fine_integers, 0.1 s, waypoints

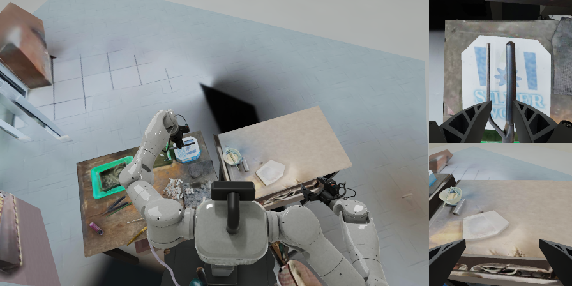R 258 -395 195, 74 35 -57, 41 -91 -3, 89. L 519 241 88, 6 -18 -98, -94 -35 0, 31. Camera -191 49 1347, 50 1 -87, 2 -100 0
25765,-39491,19509,-25497,-5190,-13253,8910,51899,24110,8786,24791,-17203,2390,3144

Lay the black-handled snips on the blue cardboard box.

25765,-39492,19509,-25497,-5190,-13253,8910,53548,22852,6033,25498,-16090,2577,0
